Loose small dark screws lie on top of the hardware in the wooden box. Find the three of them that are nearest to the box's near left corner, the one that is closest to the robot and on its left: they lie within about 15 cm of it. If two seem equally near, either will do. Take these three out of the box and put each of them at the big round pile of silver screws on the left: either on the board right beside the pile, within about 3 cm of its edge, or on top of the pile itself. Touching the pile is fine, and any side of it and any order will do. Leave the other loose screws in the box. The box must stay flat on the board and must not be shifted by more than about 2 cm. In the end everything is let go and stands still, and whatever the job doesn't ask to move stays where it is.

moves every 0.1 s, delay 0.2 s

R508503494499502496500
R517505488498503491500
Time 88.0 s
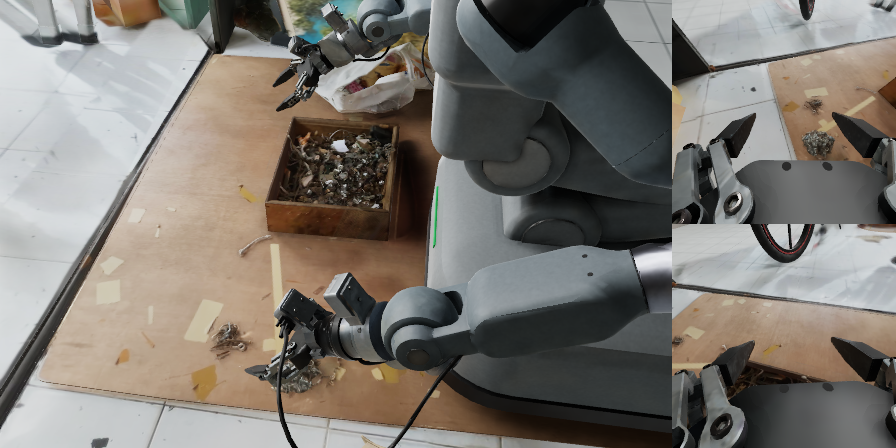C545 R462703553421561488486501599102e609635551 L468702387427560532540500592102e605617355

R528507477497505487487
R533508473497506484487
R537510467496506482472e504483518
R536509467496506482479e490463557
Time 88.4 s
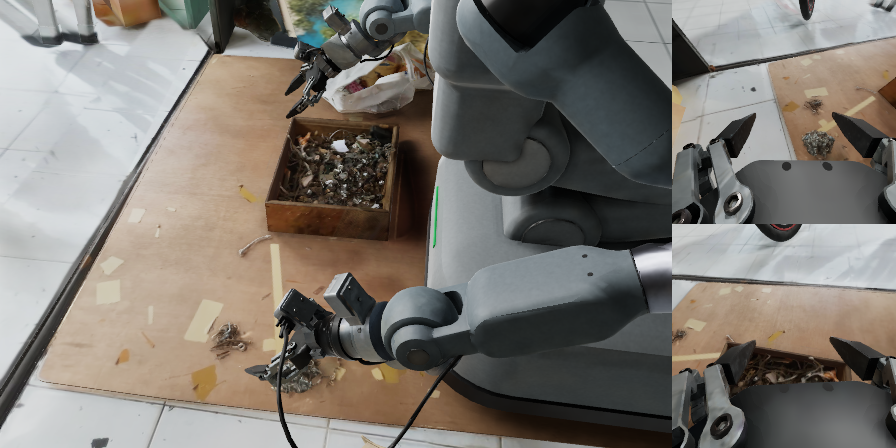C545 R473708546434574491495507600091e611632553 L468702387427560532540500592102e605617355

R540513468497505481469
R541515467497505480479
R539516467497505481469e469485535
R536515470497504482478e469495524
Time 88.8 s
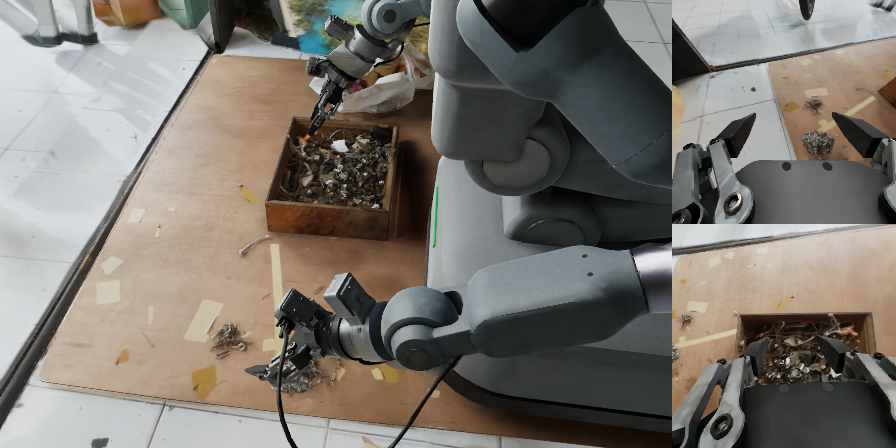C545 R489713534455589492509513599056e606624566 L468702387427560532540500592102e605617355

R536518470496505481472
R534520472497506481482
R532524473497507481489e477520495
R532528474496507481500e477521493
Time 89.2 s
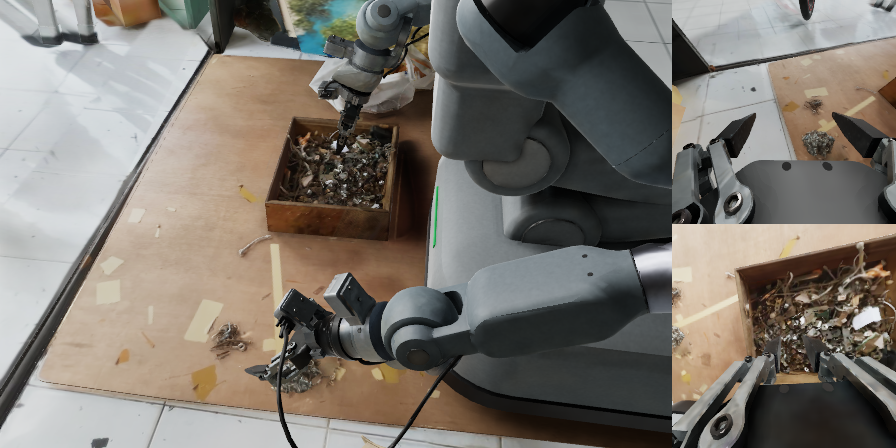C545 R504721523481598491522514597024e597625572 L468702387427560532540500592102e605617355

R524530481498504488500
R518531486500502494500
R513526491e490500504
R507520495e485494512
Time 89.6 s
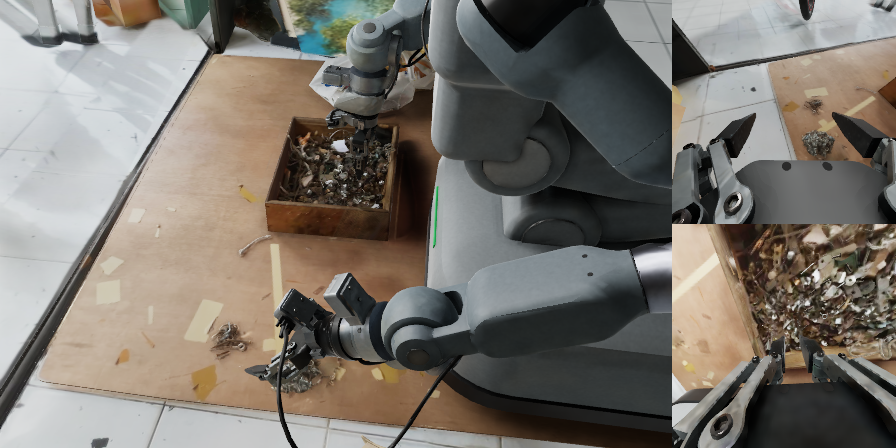C545 R514732514498599488530512595021e590631570 L468702387427560532540500592102e605617355

R502511502
R502505500
hold
hold
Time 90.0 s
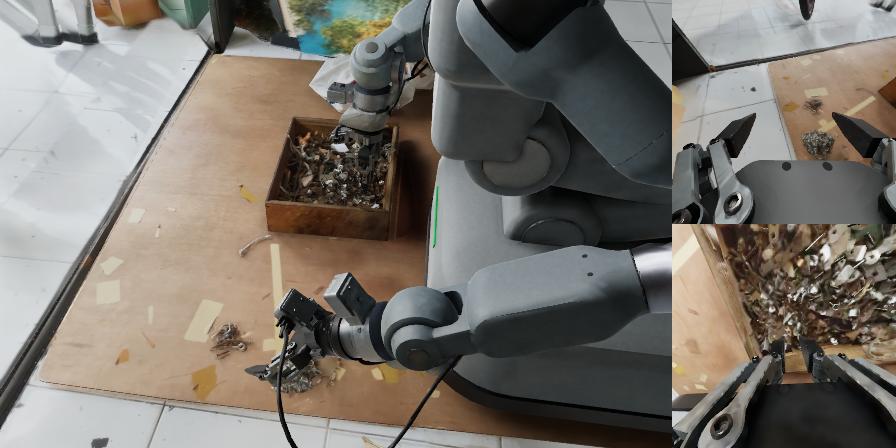C545 R516737513499599488531512594021e587631571 L468702387427560532540500592102e605617355

hold
R497501502501496500500
R496502504502493499500
R495503505502493498500e477495512
R496503505502493498500e473494514
R495503508503492499500
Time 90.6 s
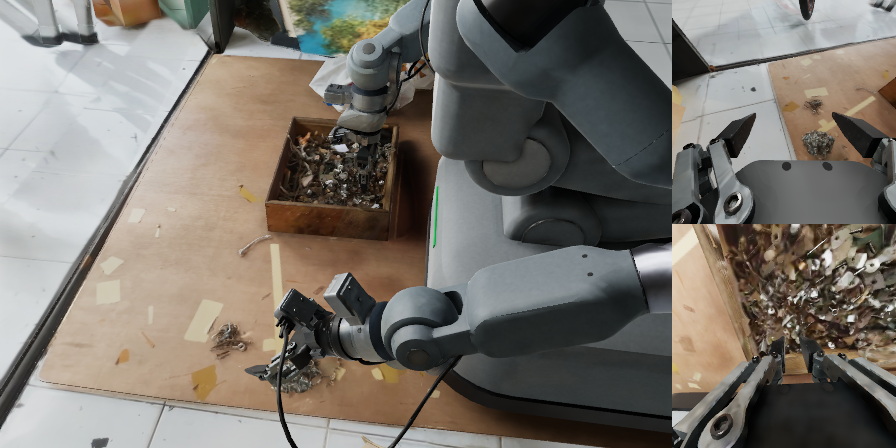C545 R515738513501599489524510597021e584631572 L468702387427560532540500592102e605617355

R497503505502492498500
R496504505503493498500e477497507
R495505505503493498500e473495509
R496504506503492498500
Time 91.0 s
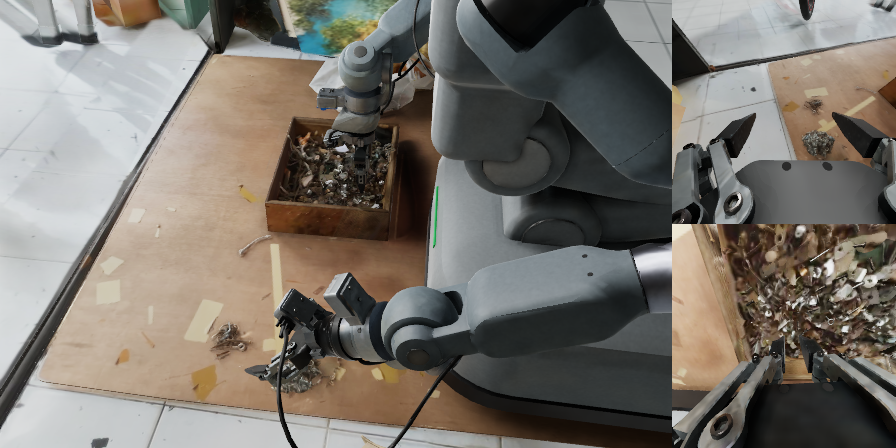C545 R514739515504600493515507599021e577631575 L468702387427560532540500592102e605617355

R497505505502492498500
R497506503502493498500
R497505504503493498500
R498506504502496499500e478492507
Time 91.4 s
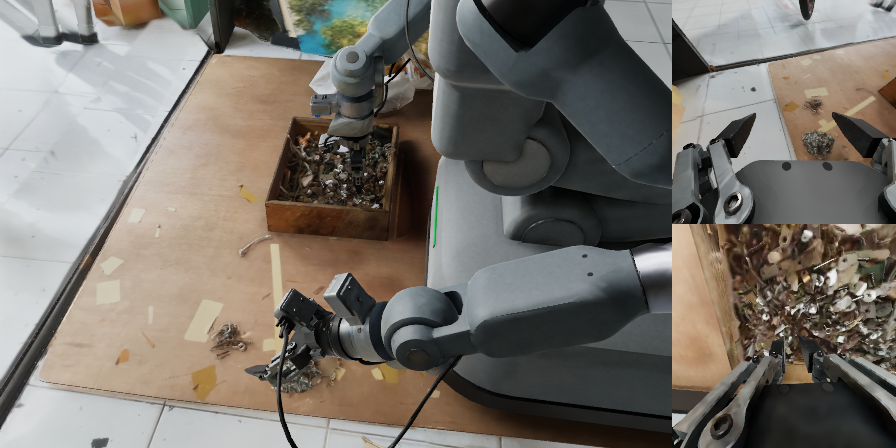C545 R512741517507600497504503600021e567629577 L468702387427560532540500592102e605617355

R499507504
R500507504
R501505502
R500504500e484491506
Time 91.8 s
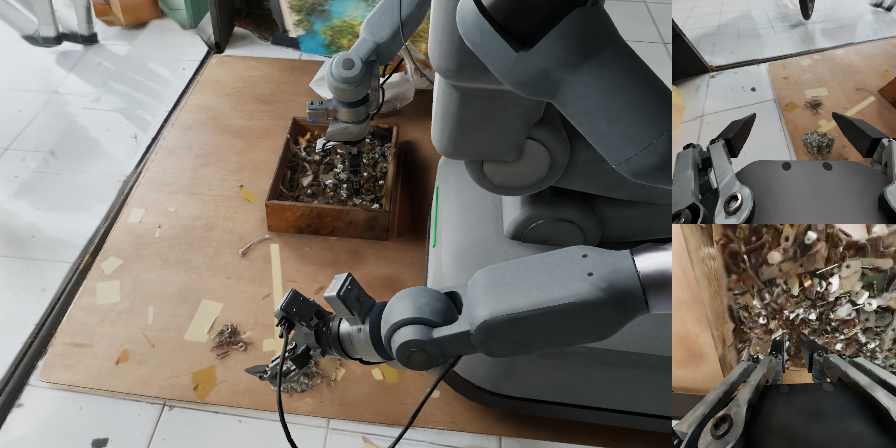C545 R511743518508600499500501600021e560627579 L468702387427560532540500592102e605617355

R500504500e480489507
R500504502
R500500500
hold
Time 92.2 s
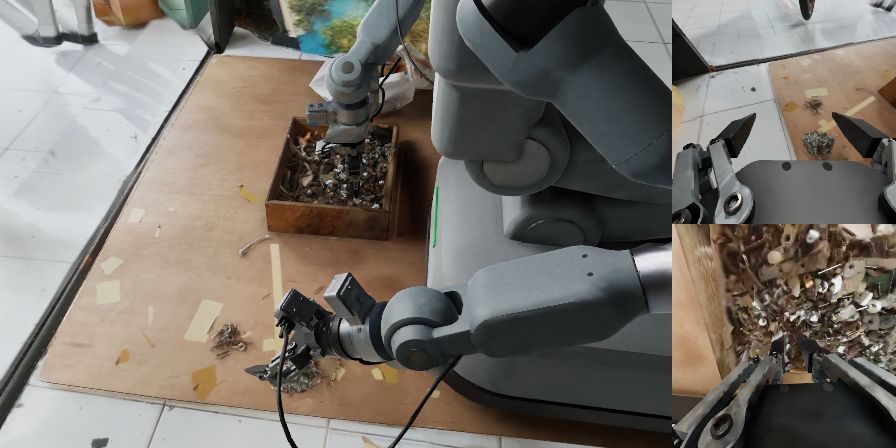C545 R511744517508600498500502600020e556625580 L468702387427560532540500592102e605617355

hold
hold
R500501500500500500480
R500502500499500500480
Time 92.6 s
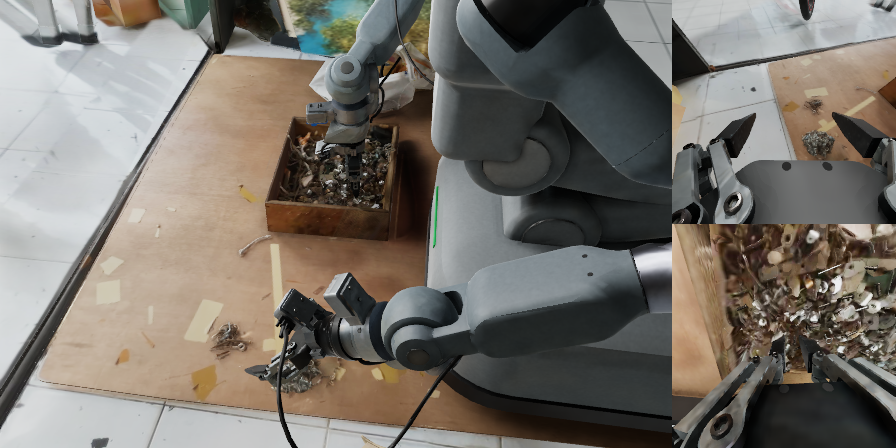C545 R511744517508600499500501600020e556625580 L468702387427560532540500592102e605617355

R500502500499500500488
Re493495503
R500494501e490490506
R501487501
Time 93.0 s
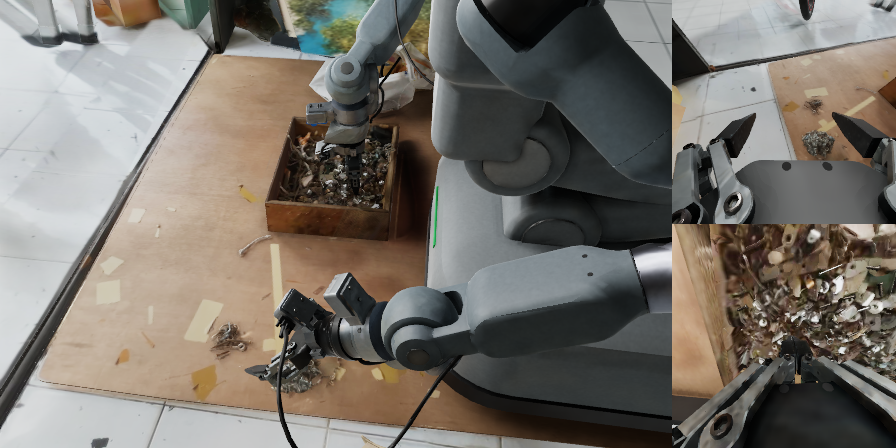C545 R510744517508600498500502600002e555624581 L468702387427560532540500592102e605617355

R499472500
R499462498
R496473498e495484509
R497490497e493491504
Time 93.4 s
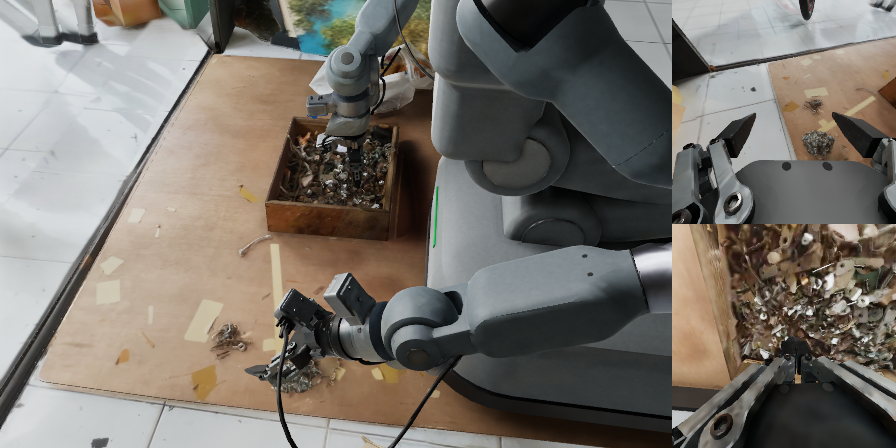C545 R511735518509600498501502600002e553620583 L468702387427560532540500592102e605617355

hold
hold
hold
hold
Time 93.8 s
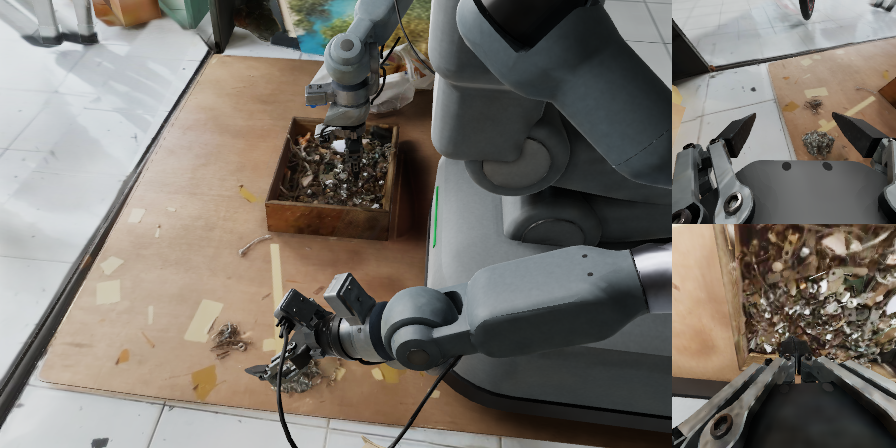C545 R511733518508600498500502600002e552617585 L468702387427560532540500592102e605617355

R498489490
R495479480499501500499
R488480457496505501499
R484486442494508502499
R483495431493509502499e474528475
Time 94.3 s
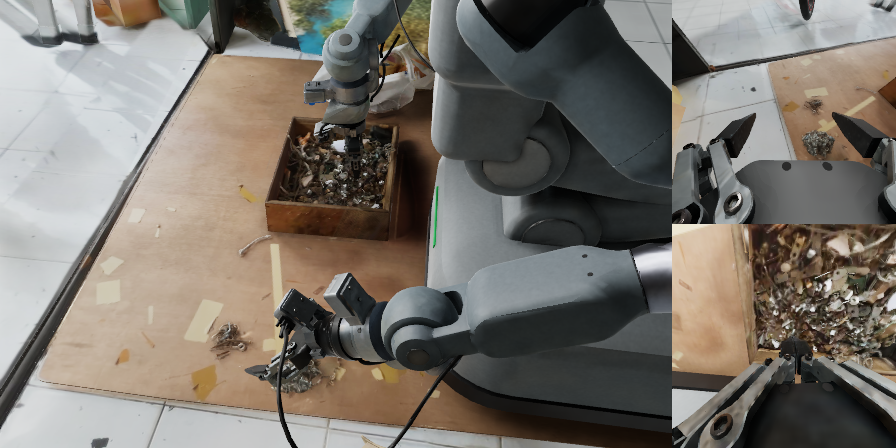C545 R509728510509600496504503600002e549620582 L468702387427560532540500592102e605617355

R483500431493510501499e473530470
R484507432493509500499
R484511434493510500499
R485515435494511500499
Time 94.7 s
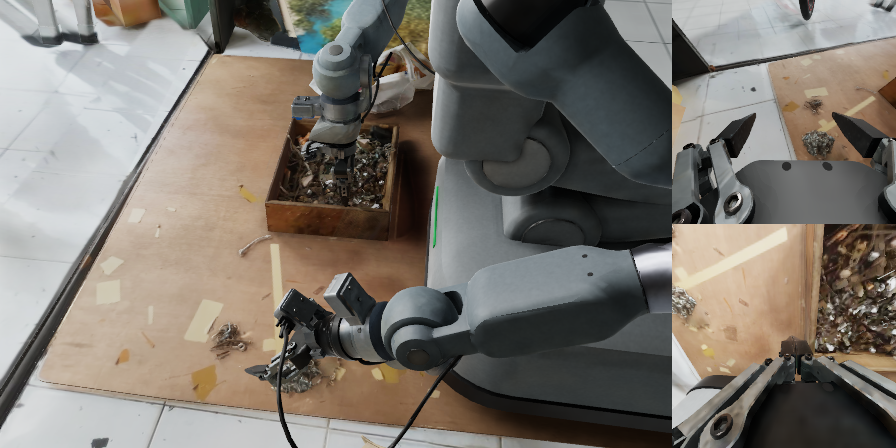C545 R502727481505599485517514597002e540632571 L468702387427560532540500592102e605617355

R485518435494511500499
R485522435493510500499
R485526437493510500499
R486530441494511500499e505528449
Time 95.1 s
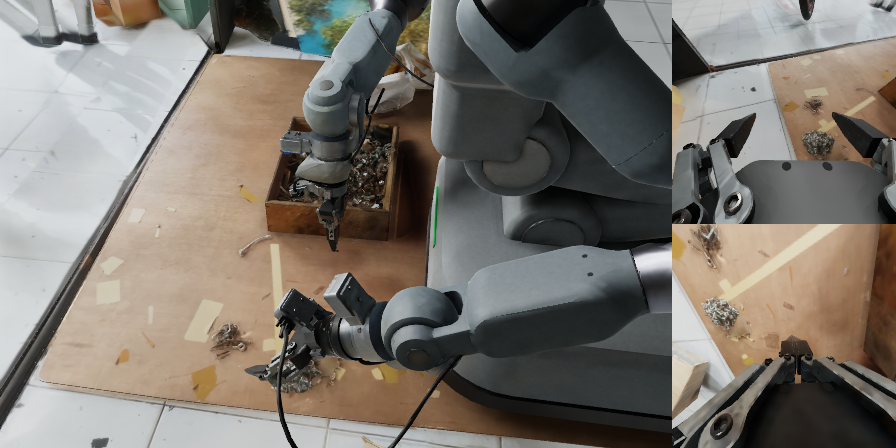C545 R496733454502597474531524592002e536644553 L468702387427560532540500592102e605617355

R487533443494511500499e508525448
R492535453495509499499
R493535464496508499499
R495532477498506499499
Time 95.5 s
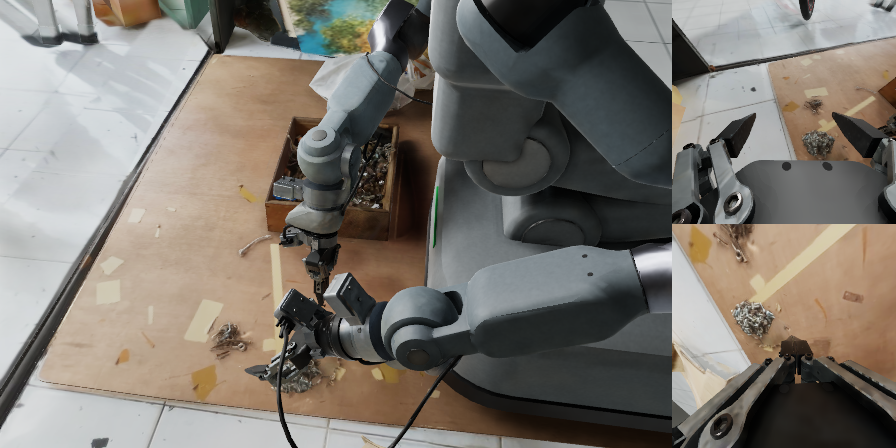C545 R490744430497593465543533584002e536653535 L468702387427560532540500592102e605617355

R497529485499504499499
R498521493
R501515497
R502508499
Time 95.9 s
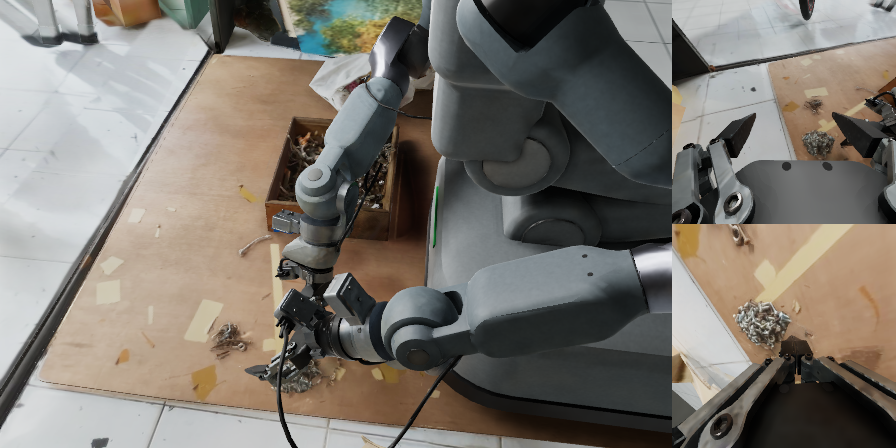C545 R488753422495592462548536580002e536656526 L468702387427560532540500592102e605617355

R502503499
R502501500
R502501499
R502501499
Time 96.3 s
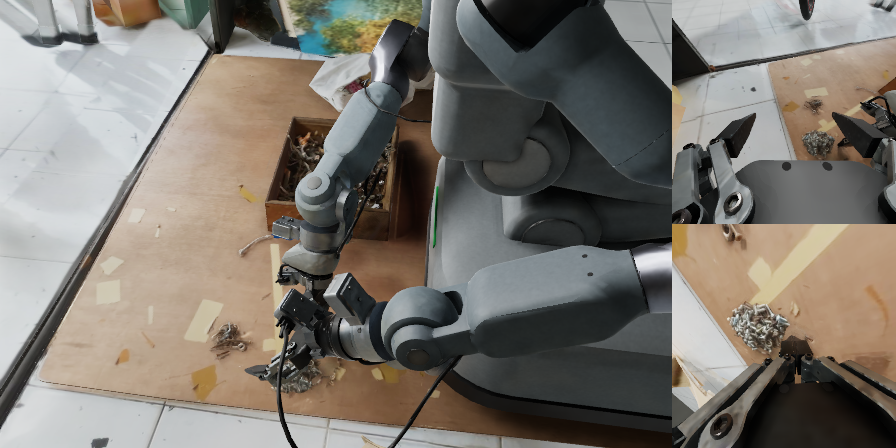C545 R488756422495593463548535580002e536656524 L468702387427560532540500592102e605617355

R502501499
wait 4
R500499500500500500514
R500499500500500500511
R500498500500500500508
